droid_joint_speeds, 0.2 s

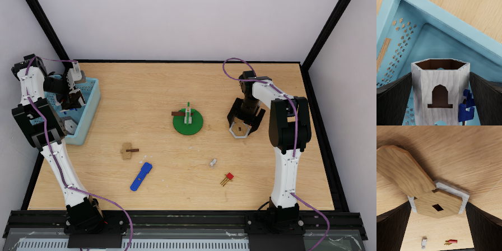R joints 9 129 94 -56 1 36, 384 -229 13, 0 0 -100, -46 -89 0, 78. L joints 26 143 132 -75 40 93, 486 452 84, 33 -54 -78, -91 -39 -12, 80. Camera -152 0 963, 50 -1 -87, 0 -100 1

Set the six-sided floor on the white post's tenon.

[-0.01, 0.00, -0.01, 0.01, 0.00, -0.01, 0.59, 0.01, -0.03, 0.00, 0.00, 0.03, 0.01, 0.57]
